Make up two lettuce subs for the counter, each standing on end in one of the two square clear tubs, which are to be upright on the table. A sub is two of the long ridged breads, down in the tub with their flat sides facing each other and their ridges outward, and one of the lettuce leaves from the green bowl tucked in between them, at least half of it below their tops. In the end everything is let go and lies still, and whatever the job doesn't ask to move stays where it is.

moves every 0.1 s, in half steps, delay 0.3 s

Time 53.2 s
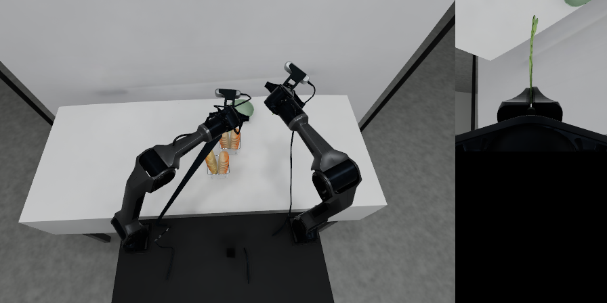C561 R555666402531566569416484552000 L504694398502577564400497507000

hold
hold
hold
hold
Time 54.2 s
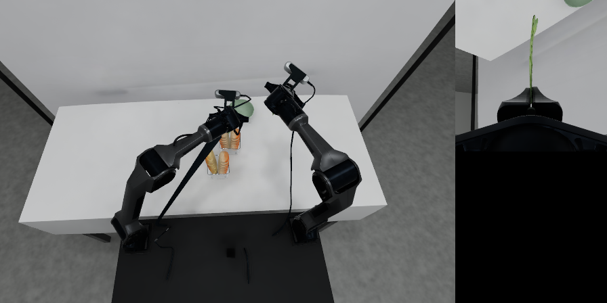C561 R556666402531566569416484552000 L503697398500577564400495506001

L508562502
L510568502
L510572502
L508574502
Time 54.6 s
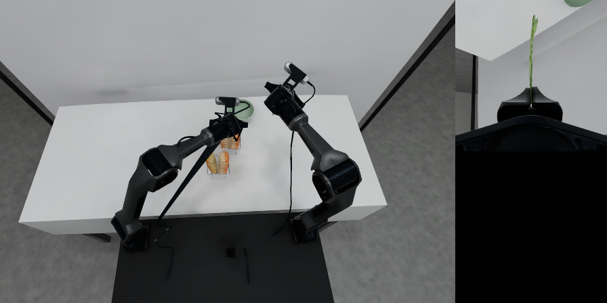C561 R556666402531566569416484552000 L503706397498578563400494505001

L508572502
L506562502
L504550500
L502530500
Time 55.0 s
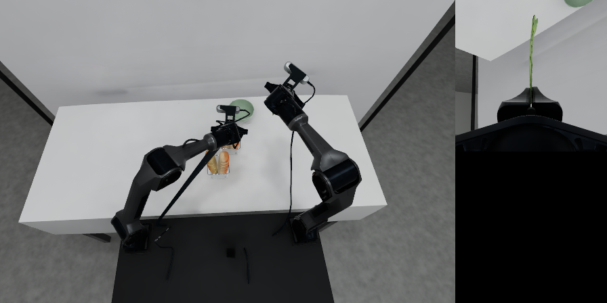C561 R555666402531566569416484552000 L504720397499577563400495505001

L500516500
L498508500
L498504500
L498504500
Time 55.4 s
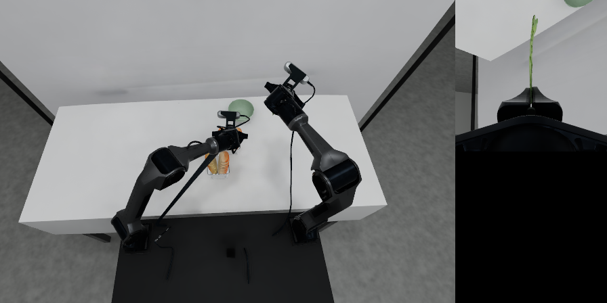C561 R555666402531566569416484552000 L504724397499577564400495505001

L498504500
hold
hold
hold
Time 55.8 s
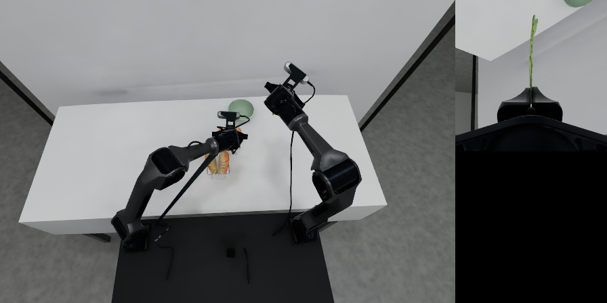C561 R555666402531566569416484552000 L504725397500577563400495505001

hold
L498500502500500500514
L498500502500500500511
L500500502500500500506
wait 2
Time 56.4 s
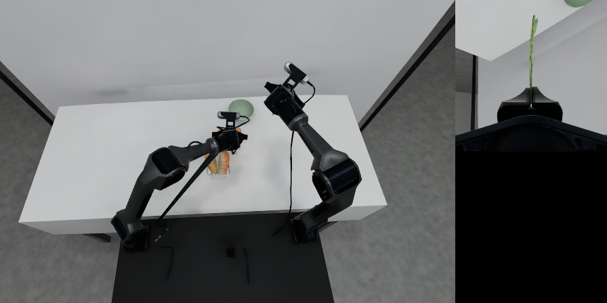C561 R555666402531566569416484552000 L504725397499577563400495505012

hold
L502496500
L502496500
R476508499498494500500 L500464492
R452514498496488498500 L499432482
R420524492494480496500 L477406481498498498500
R401532487492474496500 L457392482496498498500
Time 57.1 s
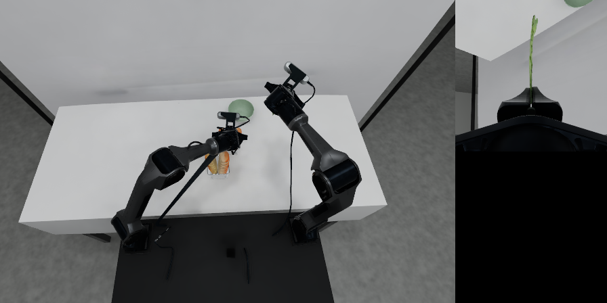C561 R555666402531566569416485552000 L504725397499578563400495505012

R391534479492472496500 L412402490494500498528
R389536472492472494500 L372424496490500500528
R388536466492470494500 L342444494488498499516
R390536462492470494500 L339450486490498498500
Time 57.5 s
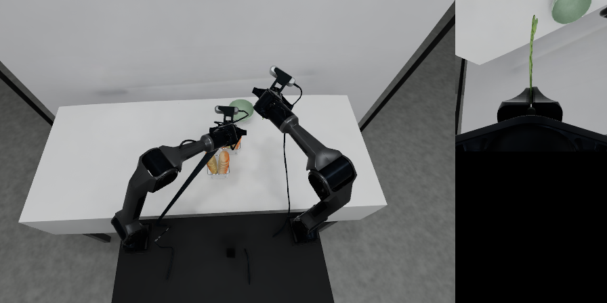C561 R538672400522568570409489539000 L497708395501578562400497506030

R394536457494470494500 L347454472494500494500
R394536451494470494500 L354454461498502492500
R397538445494470494500 L358460447500502490500
R399536443494470494500 L361466439504502490500
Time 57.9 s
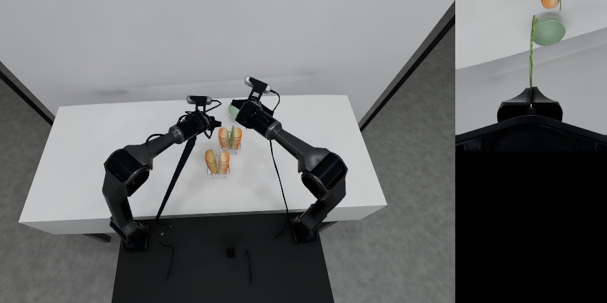C561 R520678393512571569403495523000 L468699393499582558400497503039

R405536439494472494500 L368474425508500492500
R409534437494472494500 L372480418510500493500
R421532438496476494500 L386488412514498495500
R431528442496478494500 L398494411516496495500
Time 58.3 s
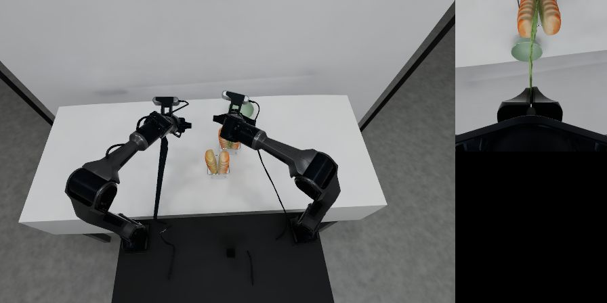C561 R505684385505573568400499507000 L446694384502581559400501502039

R446522453498482496500 L422502422516496497500
R458516462498486498500 L441504435514498499500
R475508477500492500500 L472502465510500499500
R489502489 L491498486506500498500
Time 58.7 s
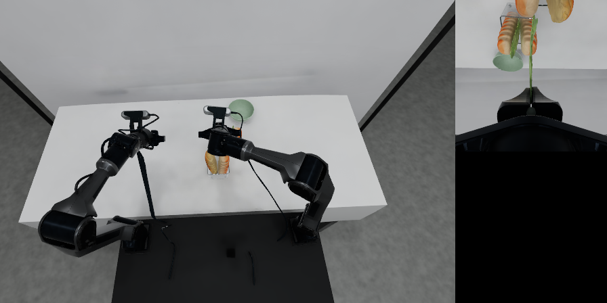C561 R493689375498575567400504494000 L427693369501576565400502499039

R496500496 L502496498
L504496500
L504496500
L504498500
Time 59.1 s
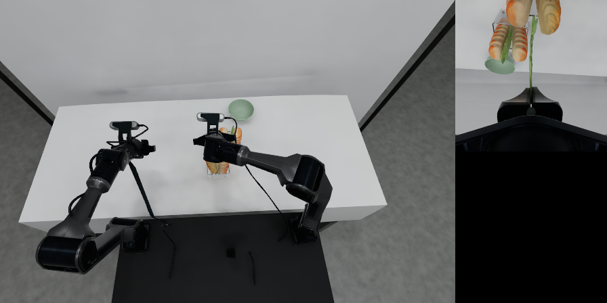C561 R490691372496575566401504490000 L423694365501574567400502499039

L504498500
hold
hold
hold
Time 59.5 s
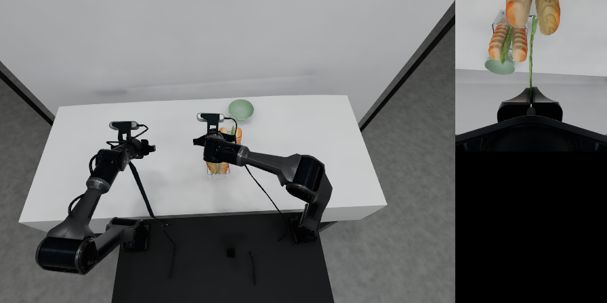C561 R490691372496575566401503490000 L423693365501574568400502499039

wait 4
R500516500496500500509
R498536500492498500500
R498548500494498500500
R500554500
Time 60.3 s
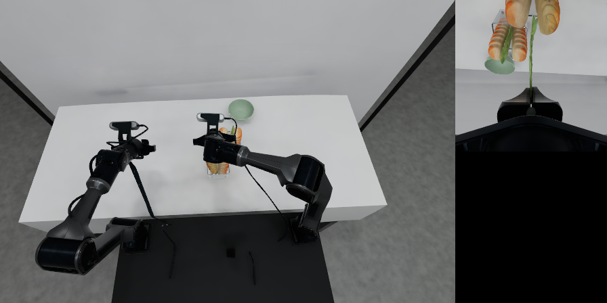C561 R490691372496575566401504489001 L423693365501574568400503499039

R502554502
R502550504
R502556506
R502564506
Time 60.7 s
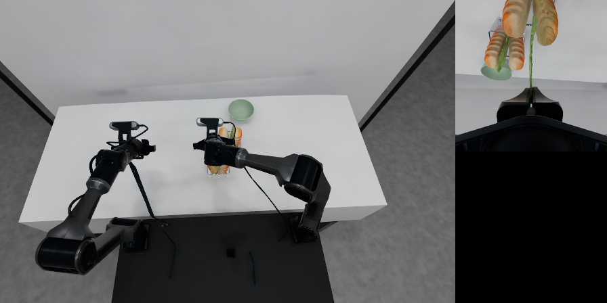C561 R489699371495577564401504488001 L423693365501574568400503499039

R502572506
R500576506
R500576504
R500576504
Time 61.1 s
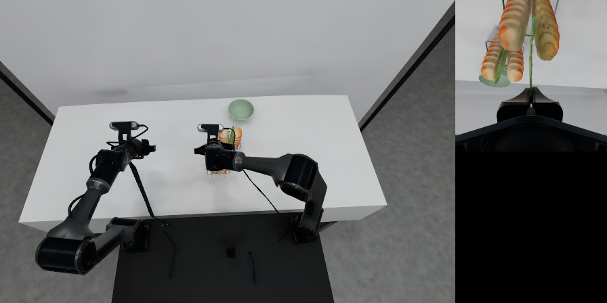C561 R489710371495576564401504488001 L423693365501574568400503499039

R500562504
R500550504
R500528502
R500514502
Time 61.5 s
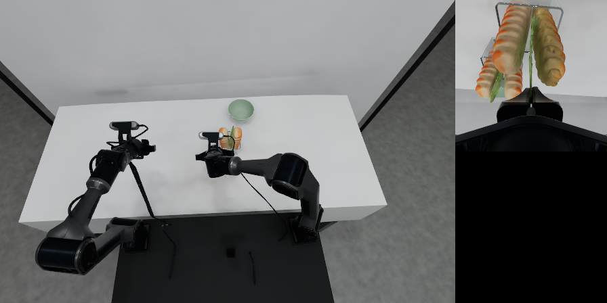C561 R489721371495576564401504488001 L423693365501574568400503499039

R500508502
R502508500
R502506500
R502506500
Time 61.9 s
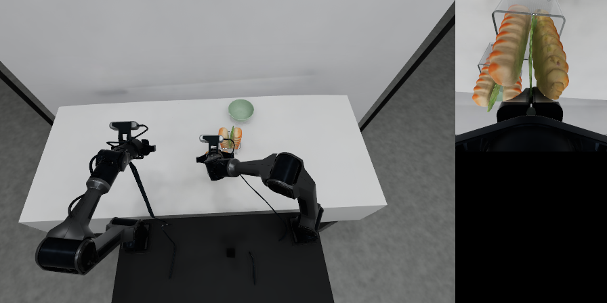C561 R489723371495576565401503488001 L423693365501574568400503499039

R502506500
R502506500
R502506500
R500504500
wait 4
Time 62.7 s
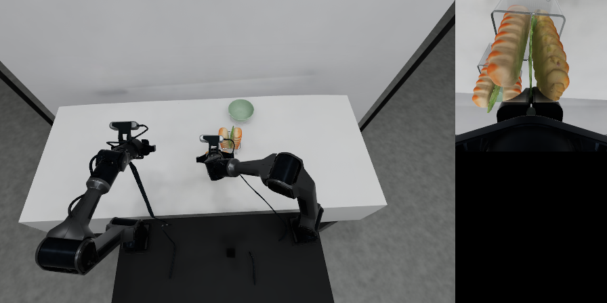C561 R489724372495576565401504488001 L423693365501574568400503499039

hold
hold
R500498500498502500514
R500498500498502500512
R500496502500500500506
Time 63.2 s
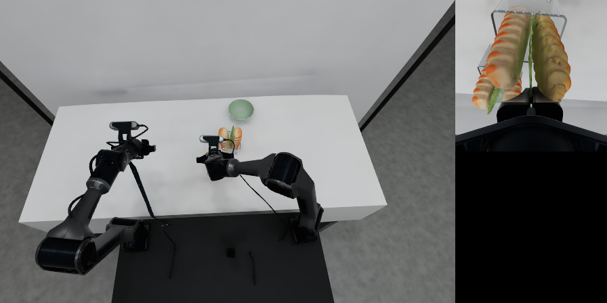C561 R489724372495576564401504488001 L423693365501574568400503499039

R500492504
R500492506
R500492506
R500494504
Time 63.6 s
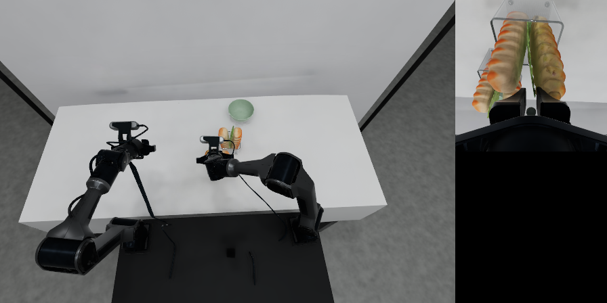C561 R489725371495578563401503489012 L423693365501574568400503499039

R500494504
R500464494
R503432484
R527412485498502500500
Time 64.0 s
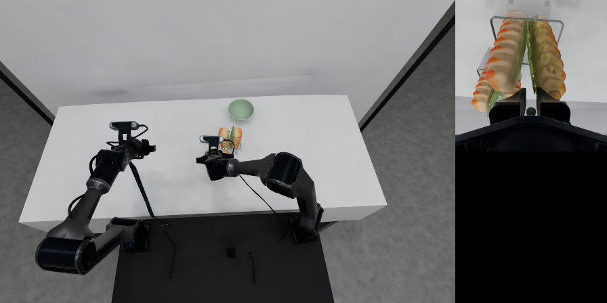C561 R489725371495577563401503489012 L423693365501574568400503499039

R551410491494504500500
R594432505488502499540
R633452519486504497540
R659472520486504497534
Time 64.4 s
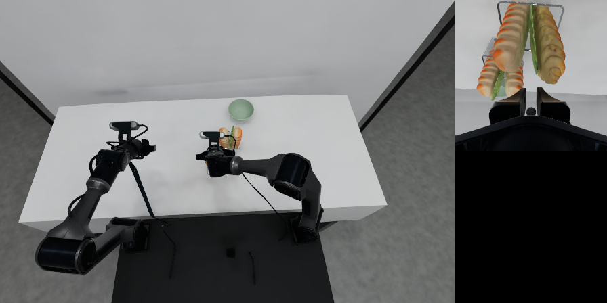C561 R493710371494577564401502488019 L423693365501574568400503499039

R660482512486502501515
R654484496492500506505
R653484486496498508500
R641488475502498508500
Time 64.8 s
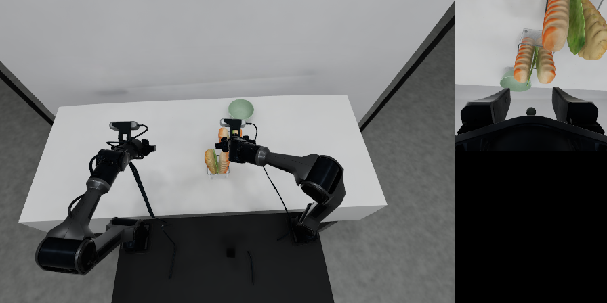C561 R519703375497581559400503492059 L423693365501574568400503499039

R632492469506500508500
R602498467508500508500
R580500470510500506500
R539502480506498506500
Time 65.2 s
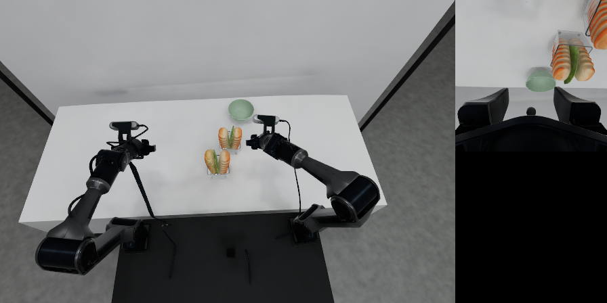C561 R541700373495580559400500493059 L423693365501574568400503499039

R515504489
R498504496
R494506496
R494506496
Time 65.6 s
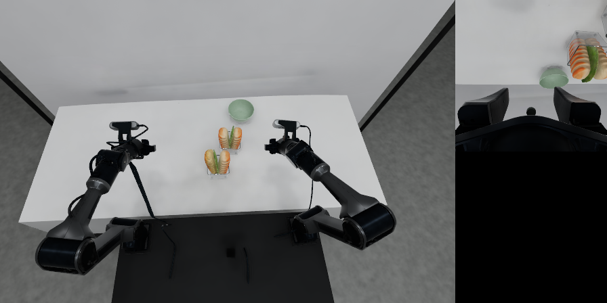C561 R552699369494578562400498493059 L423693365501574568400503499039

R494506496
R496504498
R496502498
hold
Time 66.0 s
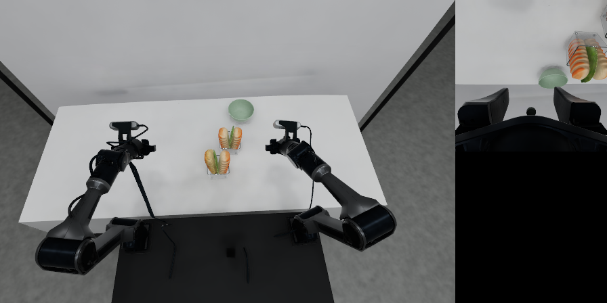C561 R552699369493578562400498492059 L423693365501574568400503499039

hold
hold
hold
hold
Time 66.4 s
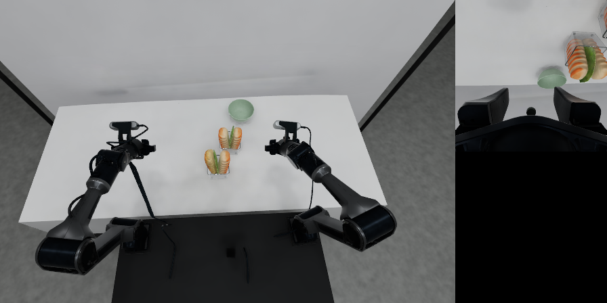C561 R551700369492578562400497492059 L423693365501574568400503499039

hold
hold
hold
hold
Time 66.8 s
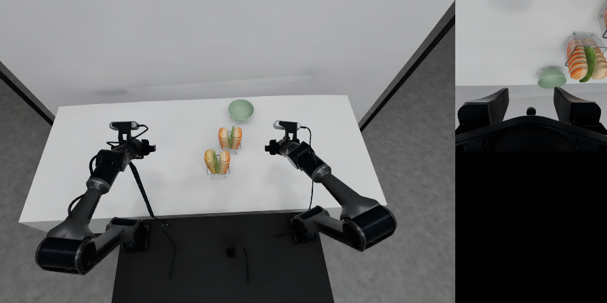C561 R551700369492578562400497492059 L423693365501574568400503499039

hold
hold
hold
hold
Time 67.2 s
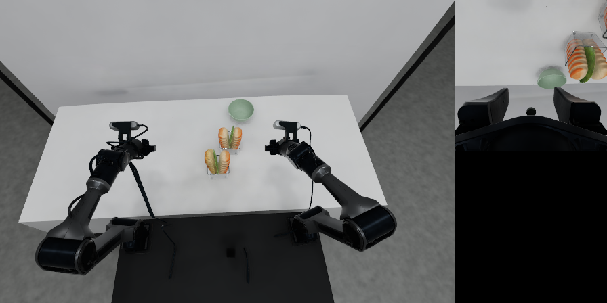C561 R551700369492578562400497492059 L423693365501574568400503499039

done
